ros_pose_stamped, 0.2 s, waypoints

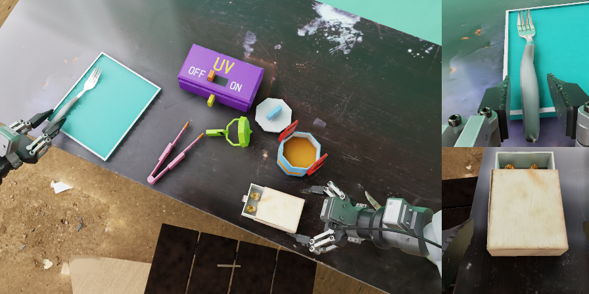R 517 -76 49, 4 71 -71, 100 -5 0, 88. L 579 470 18, 88 -26 -39, -30 -95 -4, 30. Camera 368 34 863, 28 8 -96, 28 -96 0
right_pose: {position: {x: 0.5172, y: -0.0758, z: 0.0485}, orientation: {x: -0.669, y: -0.636, z: -0.279, w: 0.264}}
right_gripper: {position: 0.0882}
left_pose: {position: {x: 0.5792, y: 0.4698, z: 0.0182}, orientation: {x: 0.821, y: -0.136, z: 0.550, w: 0.069}}
left_gripper: {position: 0.0297}

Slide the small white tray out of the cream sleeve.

right_pose: {position: {x: 0.5174, y: -0.0759, z: 0.0489}, orientation: {x: -0.668, y: -0.638, z: -0.277, w: 0.264}}
right_gripper: {position: 0.0870}
left_pose: {position: {x: 0.5771, y: 0.4559, z: 0.0404}, orientation: {x: 0.821, y: -0.141, z: 0.550, w: 0.068}}
left_gripper: {position: 0.0348}
